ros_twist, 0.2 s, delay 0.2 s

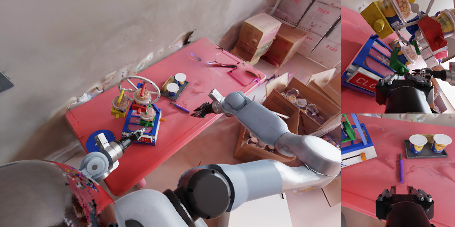R 360 -546 25, 57 21 -79, 34 -94 0, 34. L 392 -256 113, 29 -87 -40, -50 -49 71, 16. Camera -22 -100 883, 44 -33 -83, -59 -81 0

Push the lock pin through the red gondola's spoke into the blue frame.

right_twist: {linear: {x: 0.000, y: 0.000, z: 0.000}, angular: {x: 0.00, y: 0.00, z: 0.00}}
right_gripper: {position: 0.034}
left_twist: {linear: {x: 0.091, y: 0.097, z: 0.022}, angular: {x: 0.00, y: 0.00, z: 0.00}}
left_gripper: {position: 0.000}
